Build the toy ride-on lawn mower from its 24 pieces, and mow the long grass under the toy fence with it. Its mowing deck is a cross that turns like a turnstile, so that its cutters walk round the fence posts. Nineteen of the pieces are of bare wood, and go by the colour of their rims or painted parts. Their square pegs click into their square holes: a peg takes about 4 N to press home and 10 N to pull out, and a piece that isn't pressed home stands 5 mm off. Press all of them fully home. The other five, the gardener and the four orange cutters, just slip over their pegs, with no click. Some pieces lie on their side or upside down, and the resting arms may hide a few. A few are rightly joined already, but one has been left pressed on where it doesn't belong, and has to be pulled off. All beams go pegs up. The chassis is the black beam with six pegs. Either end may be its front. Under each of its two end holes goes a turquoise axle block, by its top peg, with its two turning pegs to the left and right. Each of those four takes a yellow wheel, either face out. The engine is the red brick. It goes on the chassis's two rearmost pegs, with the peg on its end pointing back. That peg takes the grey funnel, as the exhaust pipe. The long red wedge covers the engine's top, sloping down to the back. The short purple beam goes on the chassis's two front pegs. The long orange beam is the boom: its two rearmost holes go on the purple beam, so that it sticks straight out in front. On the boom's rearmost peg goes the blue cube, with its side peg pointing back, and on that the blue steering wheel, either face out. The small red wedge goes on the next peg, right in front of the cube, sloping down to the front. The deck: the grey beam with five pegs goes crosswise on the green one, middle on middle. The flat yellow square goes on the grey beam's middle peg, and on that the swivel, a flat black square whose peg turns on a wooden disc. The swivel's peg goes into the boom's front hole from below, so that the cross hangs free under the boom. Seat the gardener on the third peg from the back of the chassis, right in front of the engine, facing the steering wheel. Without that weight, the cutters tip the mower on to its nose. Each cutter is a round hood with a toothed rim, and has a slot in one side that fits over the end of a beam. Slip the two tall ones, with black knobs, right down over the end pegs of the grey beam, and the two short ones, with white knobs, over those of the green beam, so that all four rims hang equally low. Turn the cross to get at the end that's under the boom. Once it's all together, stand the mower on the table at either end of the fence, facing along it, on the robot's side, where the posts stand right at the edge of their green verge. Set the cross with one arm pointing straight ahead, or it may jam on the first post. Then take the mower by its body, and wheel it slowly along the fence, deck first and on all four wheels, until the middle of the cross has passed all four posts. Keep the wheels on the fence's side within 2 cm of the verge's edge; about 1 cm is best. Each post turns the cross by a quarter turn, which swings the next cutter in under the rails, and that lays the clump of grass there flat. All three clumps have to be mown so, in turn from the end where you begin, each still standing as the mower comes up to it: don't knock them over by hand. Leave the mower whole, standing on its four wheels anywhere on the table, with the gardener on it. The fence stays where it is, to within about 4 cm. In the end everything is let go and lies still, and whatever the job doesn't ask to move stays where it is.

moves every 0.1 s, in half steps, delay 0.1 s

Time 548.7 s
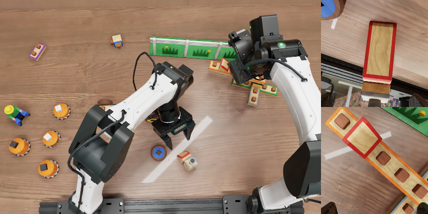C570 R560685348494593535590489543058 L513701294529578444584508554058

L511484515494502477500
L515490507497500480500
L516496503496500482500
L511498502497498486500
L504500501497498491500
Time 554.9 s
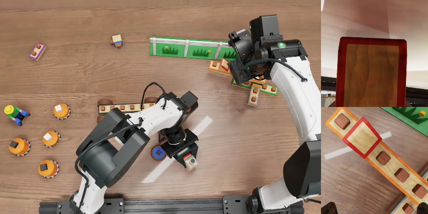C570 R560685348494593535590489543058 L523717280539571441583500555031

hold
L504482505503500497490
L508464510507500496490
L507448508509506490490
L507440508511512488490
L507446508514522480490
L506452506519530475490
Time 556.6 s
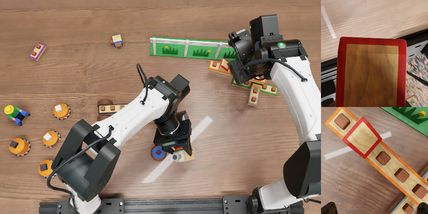C570 R560685348494593535590489543058 L517696286546571447587450508031

L456488557540528461490
L450494553540528463490
L447500550541528465490
L444500547542528467490
L445500548544528468490
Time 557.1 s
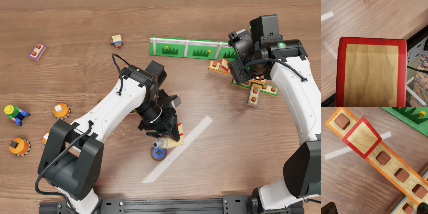C570 R560685348494593535590489543058 L507694297555572457573434483031

L445500548547528469490
L444500547547528471490
L443500543548528473490
L443500543549528475490
L441500543549528477490
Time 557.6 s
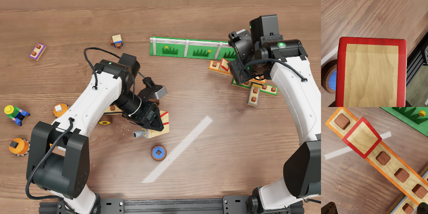C570 R560685348494593535590489543058 L496694305562572469557431456031

L440500541550528481490
L440500540552530480490
L439498538554530484490
L439500538554530484490
L438500536552530486490
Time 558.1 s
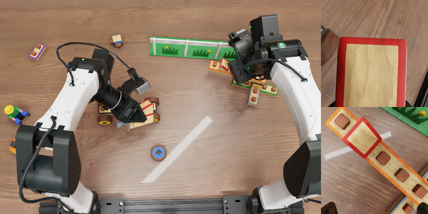C570 R560685348494593535590489543058 L484693313566572481542443430031

L438500534553530488490
L438498534554530490490
L436498535554530492490
L435498533555530494490
L436496535556530496490
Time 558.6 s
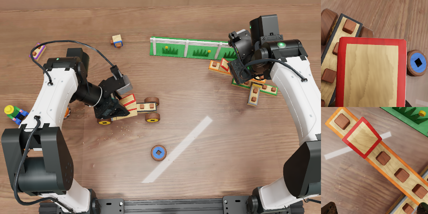C570 R560685348494593535590489543058 L472693318568573493527465410031

L435496533556530498490
L436496535555530500490
L453496529542524500490
L457498529539522502490
L458500531537520502490
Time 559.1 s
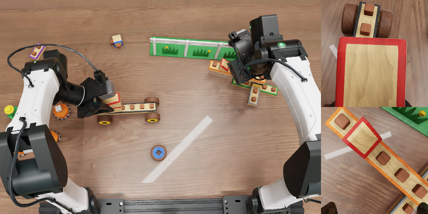C570 R560685348494593535590489543058 L462693321569573502513490401031

L456502532537516502490
L467504526526512502490
L477510520516508499490
L484516516510506499490
L486522513506502498490
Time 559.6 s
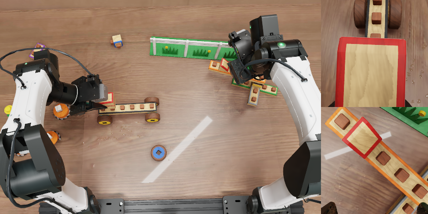C570 R560685348494593535590489543058 L458694324567573508506506400031

L489528510
L489532504
L492536501494500496490
L491534499494500496490
L491528499494500496490
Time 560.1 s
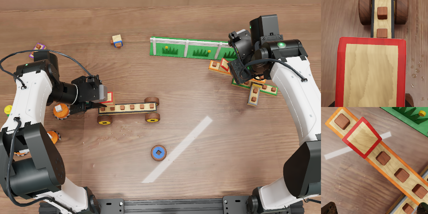C570 R560685348494593535590489543058 L457696325567573510505509401031

L491522499494500496490
L490520501494498496490
L491520503495498498490
L490520501494498496490
L494516500
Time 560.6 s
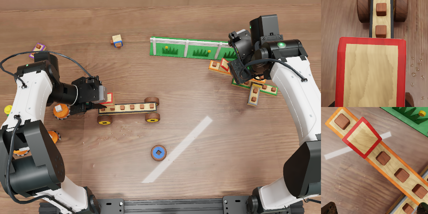C570 R560685348494593535590489543058 L456698325568573509505507400031

L496508501
hold
hold
hold
hold
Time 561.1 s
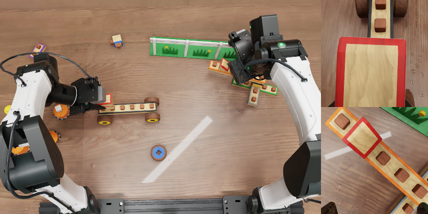C570 R560685348494593535590489543058 L456699325568573508505506400031

L503496501
L503498501
hold
hold
hold
L508494499502500499490
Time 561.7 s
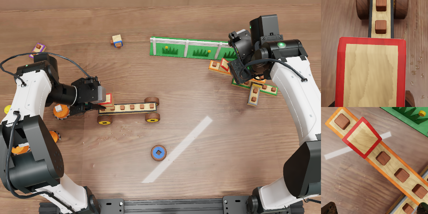C570 R560685348494593535590489543058 L456699325569572508505507400031

L515488499
L516494497500502500490
L511502494496500499490
L511504494
L510508492493500498490
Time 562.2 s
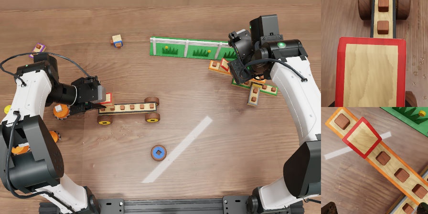C570 R560685348494593535590489543058 L456699326569572509506507400031

L510514492491500499490
L511514494491502499490
L509512495493502498490
L509506495
L509502497
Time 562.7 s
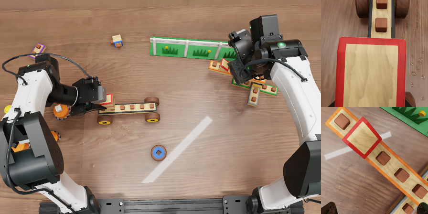C570 R560685348494593535590489543058 L456701325569572507506504400031

L509500497
L508500497
L508500497
L506500498
L504500499
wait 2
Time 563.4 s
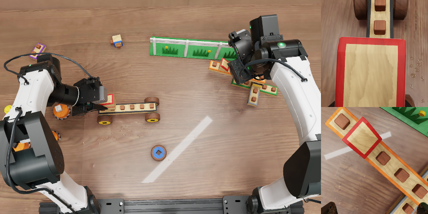C570 R560685348494593535590489543058 L457701325569572506505504400031

hold
L502502495
L504504492497500499490
L502504495
L501500497
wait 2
L501506497498500501490
L501510497496500499490
L501514497494500500490
L499518498493500498490
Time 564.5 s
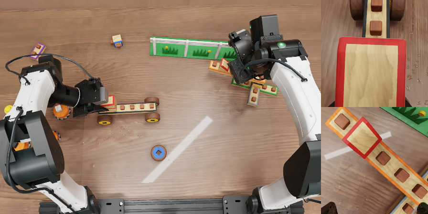C570 R560685348494593535590489543058 L458703324570571504505501400031

L499518496493500498490
L499516496493500498490
L497518497497500503490
L492524496501500508490
L483544487495502516490
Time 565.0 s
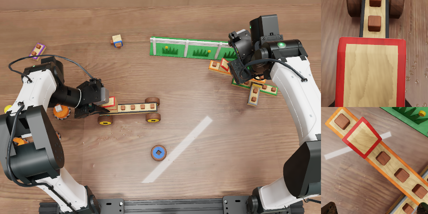C570 R560685348494593535590489543058 L459705324572569503506498400031

L472562474488504527490
L461580465481508536490
L452594457475510544490
L454592457474510543490
L454590457474510543490
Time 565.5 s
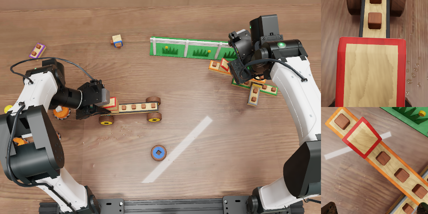C570 R560685348494593535590489543058 L459706324572569504506499400031

L462566469481506532490
L470542479489504523490
L479524488494502515490
L488504496500500506490
L486506496500500506490
L484508497501500508490
L487508498501500508490
L487508498501502508490
L486508496501500508490
L485508499501500508490
L489508498499502509490
L490508497499502509490
L497502499502502506490
L506496498
L506496498501502504528
L503498497501502504528
L501496497501502504521
L503492501
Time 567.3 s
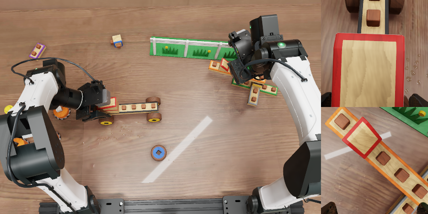C570 R560685348494593535590489543058 L459707324570571503506499400058

L505492502
L505490502
L503490503
L501490504
L488480508506498500500
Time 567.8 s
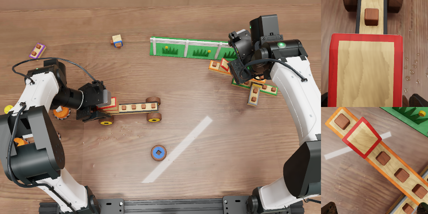C570 R560685348494593535590489543058 L459707324570571503505499400058

L477470514509496501500
L464460512506496500500
L452454514507498502500
L449442513507496502500
L452434508508496504500
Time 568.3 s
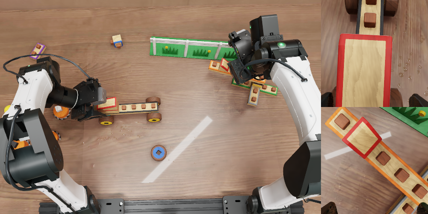C570 R560685348494593535590489543058 L455700323571571502507496400058

L445444529508486506500
L432456555510476509500
L441474552505476509500
L440488552500474506500
L433500559495470504500
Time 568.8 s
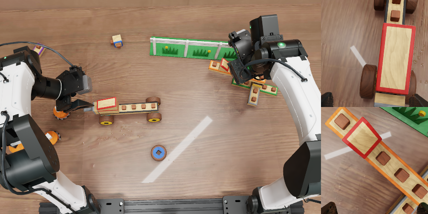C570 R560685348494593535590489543058 L446691329567573513518501402058

L420506569495466504500
L437512551494472502500
L436512547494472502500
L429508554494470502500
L416508562494466502500
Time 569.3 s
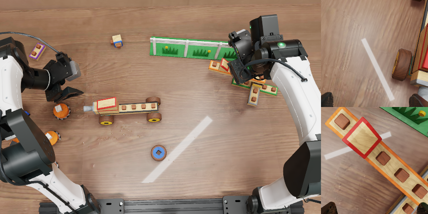C570 R560685348494593535590489543058 L436690339562575524534501406058

L431512547496472499500
L433514544496472499500
L426512549496472499500
L412512557496468499500
L428514542496474499500
